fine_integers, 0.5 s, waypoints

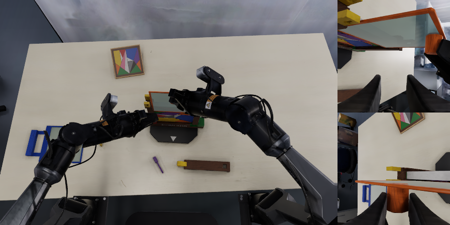R 285 -20 304, 44 61 -65, -6 -71 -70, 22. L 242 58 274, 38 -78 -50, 4 -52 85, 25. Camera 7 6 907, 37 0 -93, -3 -100 -1
28492,-1961,30387,-23192,2972,-5139,2178,24160,5799,27359,20988,2743,3902,2490

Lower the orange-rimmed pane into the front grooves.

28566,-1984,28622,-23135,2981,-5144,0,24136,5793,27356,20986,2742,3904,2574
